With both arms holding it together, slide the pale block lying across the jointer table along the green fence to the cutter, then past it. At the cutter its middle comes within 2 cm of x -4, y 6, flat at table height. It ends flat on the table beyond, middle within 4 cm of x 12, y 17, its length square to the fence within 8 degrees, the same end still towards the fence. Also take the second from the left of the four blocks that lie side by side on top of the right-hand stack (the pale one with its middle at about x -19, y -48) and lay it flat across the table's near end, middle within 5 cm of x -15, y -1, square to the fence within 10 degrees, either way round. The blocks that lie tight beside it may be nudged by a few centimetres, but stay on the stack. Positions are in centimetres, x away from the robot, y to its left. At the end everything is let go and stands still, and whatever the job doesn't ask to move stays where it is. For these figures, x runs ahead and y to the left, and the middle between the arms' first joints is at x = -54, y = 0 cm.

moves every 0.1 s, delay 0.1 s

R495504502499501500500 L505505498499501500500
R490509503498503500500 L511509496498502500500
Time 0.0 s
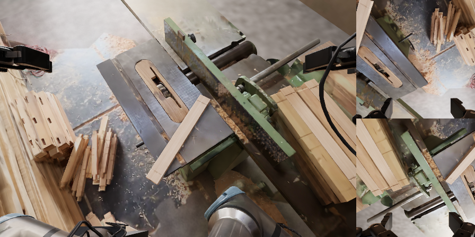C564 R575593325497589545400498499088 L423590324502588548400501503088

R478520507495506500500 L525522490495506500500
R467531511492509500500 L537532485492508501500
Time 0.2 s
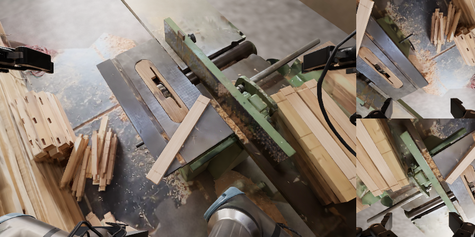C564 R574594325498589545400498500088 L424591324502588547400501503088

R451546517488513500500 L554547477488512502500
R438557521486516501500 L568559471485515502500
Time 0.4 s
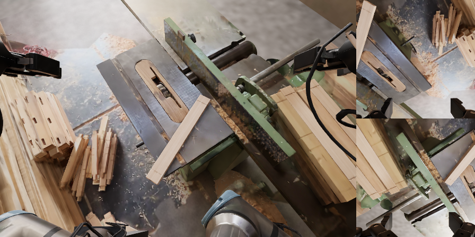C564 R570597326499591542400498503088 L428595322504589545400501506088

R426567524483519501500 L578569466482518503500
R418573526482521502500 L585575463481520504500
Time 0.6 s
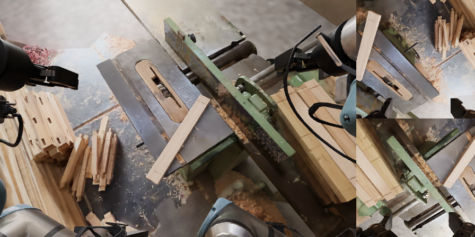C564 R564603329501593537400497509088 L435601319505592539401501512088

R413577527481522502500 L589579461480521505500
R411579528481523503500 L591581460480521506500
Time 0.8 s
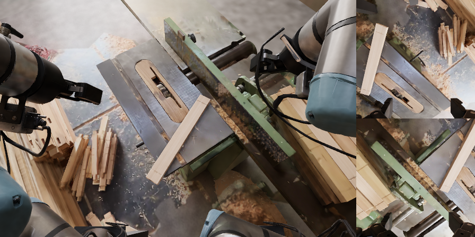C564 R554612332503596530402497518088 L446610315507595531402501520088

R411582527481523504500 L591583460481521507500
R412583527482522504500 L590584460481521508500
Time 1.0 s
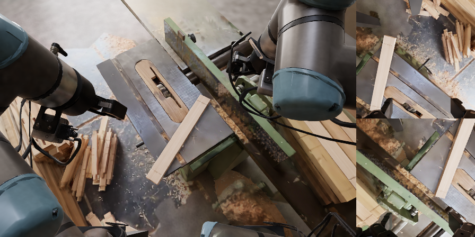C564 R544621335504598521404498528088 L457620311508597523404501529088

R421589524484520505500 L582589463483519508500
R429595522486518504500 L575595466485517508500
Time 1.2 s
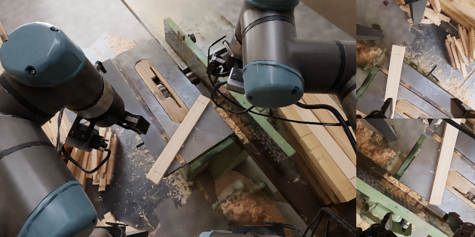C564 R533631339503599513407498537088 L468630306506599514407501537088

R444601517489514504500 L560602473488514507500
R455606513491511503500 L547608478491511505500
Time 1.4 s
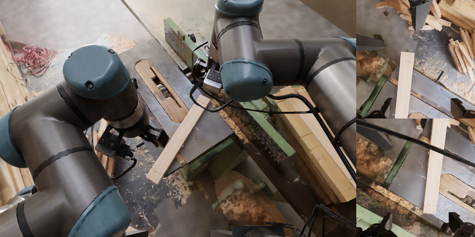C564 R524642341502600507410499544088 L477641302504600507410500544088

R470602507494508502500 L531605485494508504500
R481596504496505502500 L519600489496505502500
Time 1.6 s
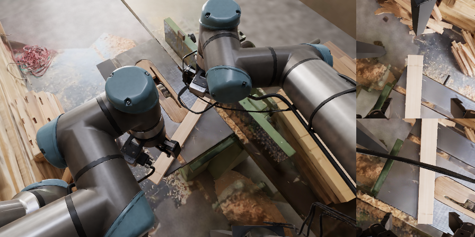C564 R519654343501600503413499548088 L484653300502600503412500548088

R489578501498503501500 L510581493498503501500
R494562499 L504564496
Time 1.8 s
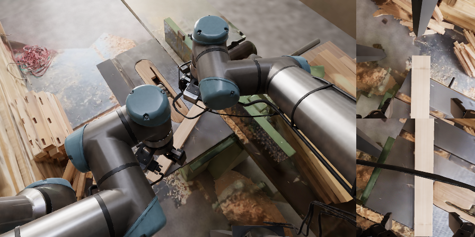C564 R516666344500600501414500551088 L486666299500600501414500550088

R497541499 L501542497
R498525499 L500526498
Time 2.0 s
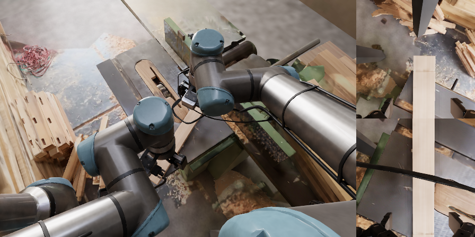C564 R515674344500600501414500551088 L487674298500600500414500551088

R499514499 L500514499
R499507499 L500507499
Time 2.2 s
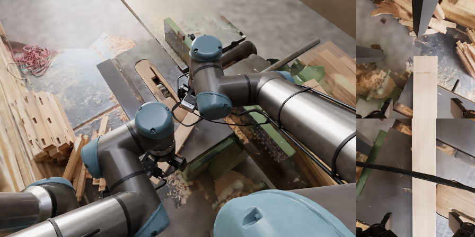C564 R515677344500600501414500551088 L487678298500600500414500551088

R499504499 L500503500
R499502499
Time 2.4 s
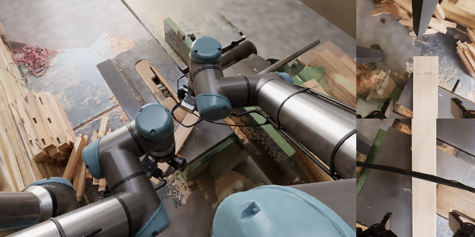C564 R515678344500600501414500552088 L487679298500600500414500551088

hold
hold
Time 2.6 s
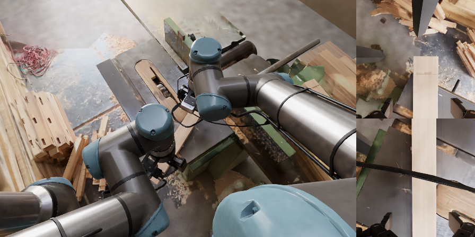C564 R515679344500600501414500552088 L487679298500600500414500551088

hold
R499506503 L499505503
R499511506499501500500 L497510507500501500500
R499521507 L497520508
R499529507 L496529508
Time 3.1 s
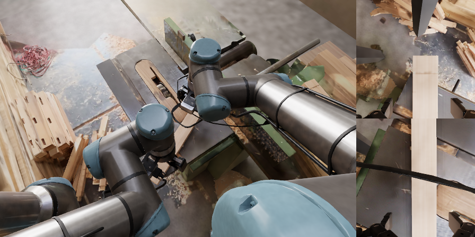C564 R515680344500600500414500552088 L487680298500600500414500552088

R499530506 L497532506
R499530504 L498531503
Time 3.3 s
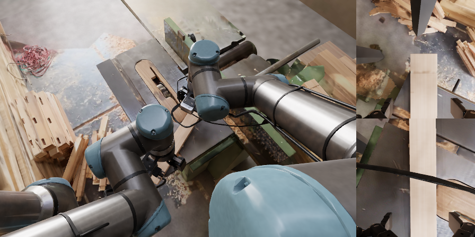C564 R515683345500600500415500552088 L487683299500600500415500552088

R500524501 L499524502
R500517501 L499517501
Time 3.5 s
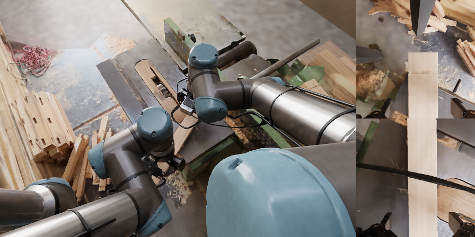C564 R514687346500600500415500552088 L486687300500600500415500552088

R500510500500500500460 L499510500500500500460
R500506500500500500460 L499506500500500500460
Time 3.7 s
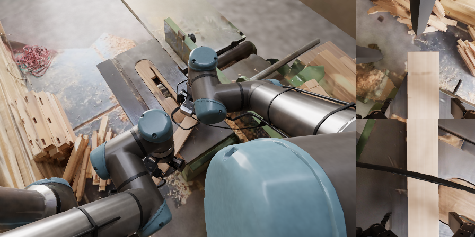C564 R514689346500600500415500552088 L486689300500600500415500552088

R500503500500500500460 L500503500500500500460
hold
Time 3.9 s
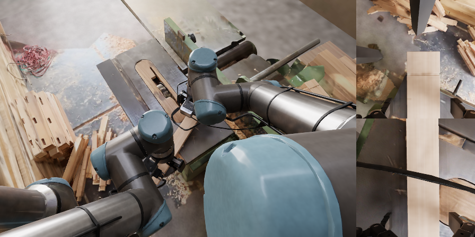C564 R514690346500600500415500552082 L486690300500600500415500552080

R500501500500500500460 L500501500500500500460
R500500500500500500460 L500500500500500500460
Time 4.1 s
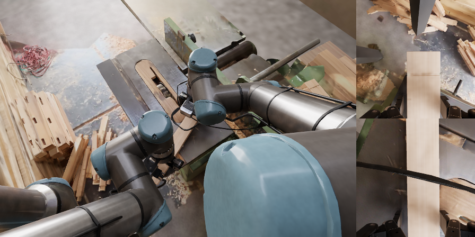C564 R514690346500600500415500552055 L486690300500600500415500552053

R500500500500500500460 L499500500500500501460
R500500500500500500460 L499500500500500501460
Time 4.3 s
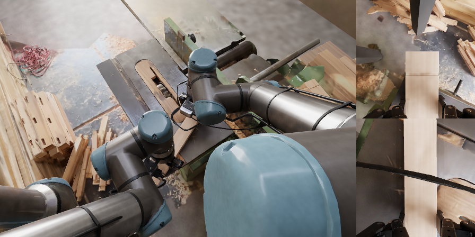C564 R514690346500600500415500552048 L486690300500600500415500552048

R500500500500500500460 L499500500500500501460
hold
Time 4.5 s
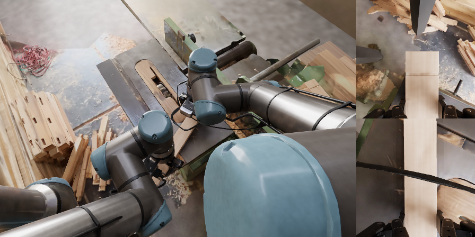C564 R514690346500600500415500552048 L486690300500600500415500552048

hold
hold
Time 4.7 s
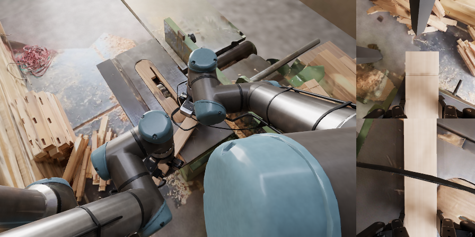C564 R514690346500600500415500552048 L486690300500600500415500552048

hold
R501498500 L500498500
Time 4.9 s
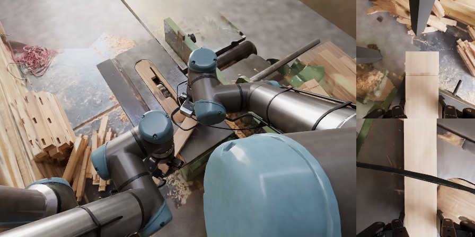C564 R514690346500600500415500552048 L486690300500600500415500552048

R501496500 L500496500
R501496500 L500496500
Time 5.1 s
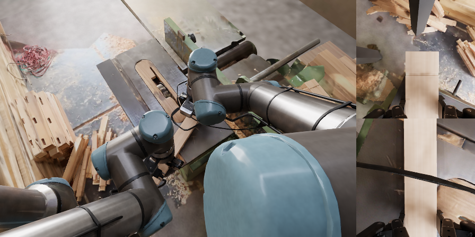C564 R514690346500600500415500552048 L486690300499600500415499552048

R501496500 L501497500
R501497500 L501497501
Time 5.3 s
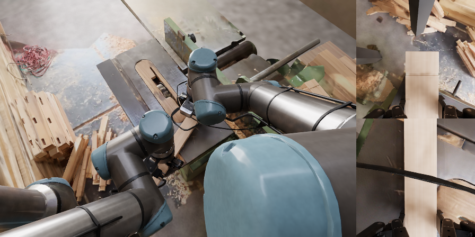C564 R514690346500600500415500552048 L486690300499600500415499552048

R501497501 L501498501
R501497501 L501498501
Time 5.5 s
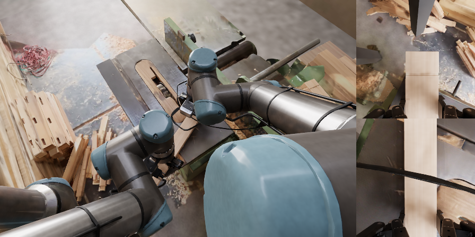C564 R514690346500600500415500552048 L486690300499600500415499552048

R501498501
R501498501
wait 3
R500499503501503500490 L497499506500502499490
R499499506501505500490 L492500511500505499490
R496500512500510500490 L481500523500510499490
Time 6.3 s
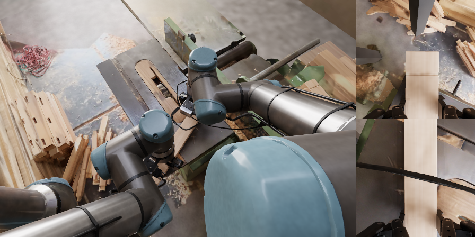C564 R514689346500600500415500553048 L486689300499600500415499553048

R494500518500515500490 L472500534500515499490
R490502523500519500490 L463501545499519500490
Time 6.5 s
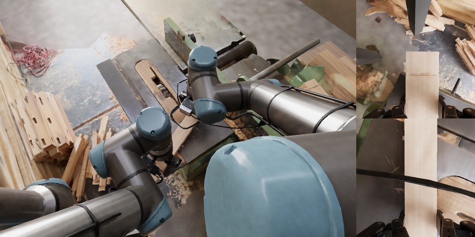C564 R514689347500600500417500556048 L484689303500600500417500556048

R488502526500523500490 L456501553499523500490
R486502528500525500490 L453501560499525500490
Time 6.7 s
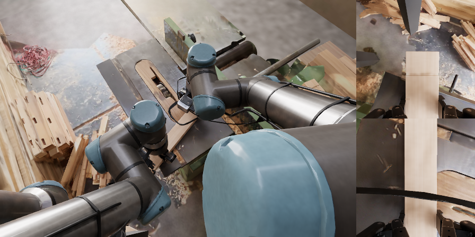C564 R513689350500600500421500562048 L480689308500600500421500562048

R484502529500526500490 L451501563500526500490
R481502531500524500490 L452501564500524500490
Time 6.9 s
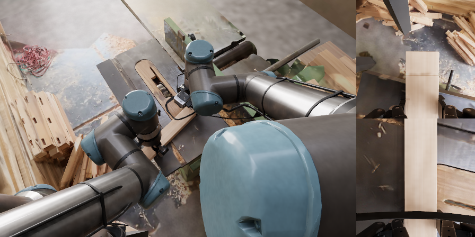C564 R512689353500600501428500569048 L474689315500600500428500569048

R478502533500521500490 L454501563500521500490
R475502536500515500490 L459501558500515500490
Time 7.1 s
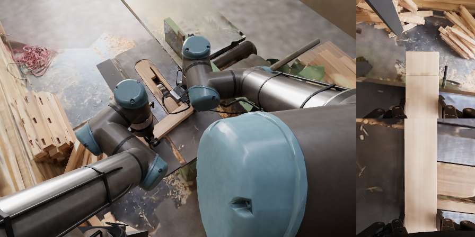C564 R510689357500600501436500576048 L469689322500600500436500576048

R473502538499510500490 L463501553500510500490
R472502539499506501490 L466501548499506500490
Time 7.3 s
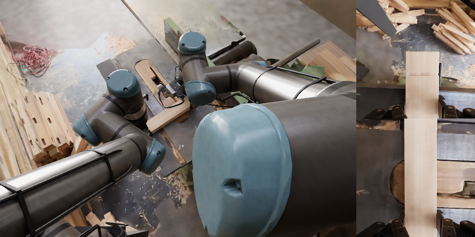C564 R507689361500600501441500581048 L463689330500600500441500581048

R472502540499503501490 L469501544499503500490
R470502543 L468502545
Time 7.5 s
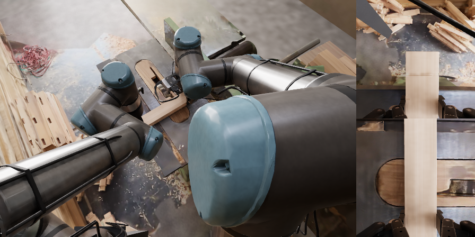C564 R504689366500600500444500583048 L459689336500600500444500583048

R468502546 L467502546
R465502550 L465502550
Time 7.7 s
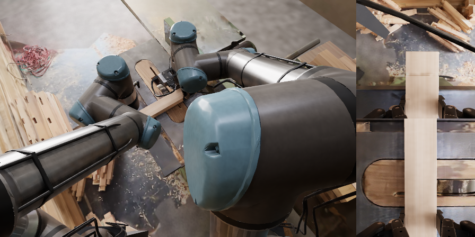C564 R501689371500600500444500583048 L456689341500600500444500583048

R463502553 L463502553
R461502555 L461502555
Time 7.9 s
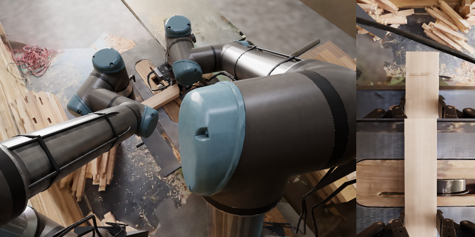C564 R497689377500600500444500583048 L452689347500600500444500583048

R460503557 L460502556
R460503557 L459502556
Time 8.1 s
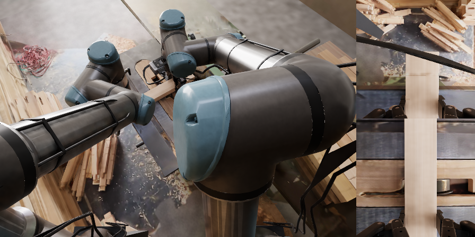C564 R492688384500600500444500583048 L447689354500600500444500583048

R459503557 L459503557
R461503556 L460503555
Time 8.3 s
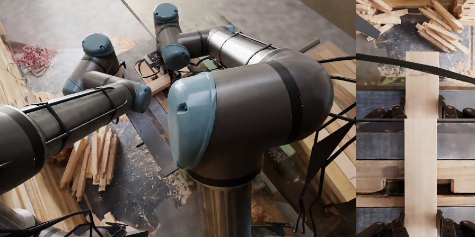C564 R487688391500600500444500583048 L443689361500600500444500583048

R462503554 L462503553
R468503545 L468503544
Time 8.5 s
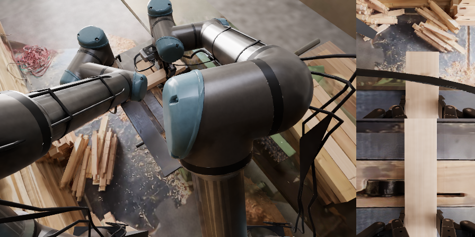C564 R483688398500600500444500583048 L438689368500600500444500583048

R474503536 L473502535
R482503524 L482502523
